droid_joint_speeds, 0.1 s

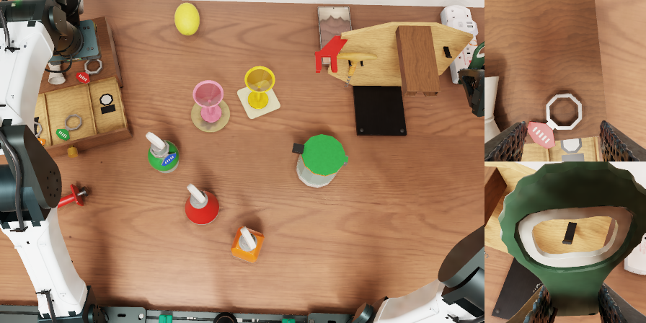R joints -34 106 86 -30 -40 -34, 454 -433 206, 77 25 -59, 27 -96 -5, 33. L joints 5 128 117 -55 -1 -5, 532 314 129, 40 8 -91, 19 -98 0, 53. Camera 47 -26 869, 32 1 -95, 3 -100 0

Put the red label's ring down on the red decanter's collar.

[0.03, 0.01, -0.27, 0.27, 0.04, 0.06, 1.00, -0.03, -0.01, -0.22, 0.24, -0.05, -0.10, 0.44]
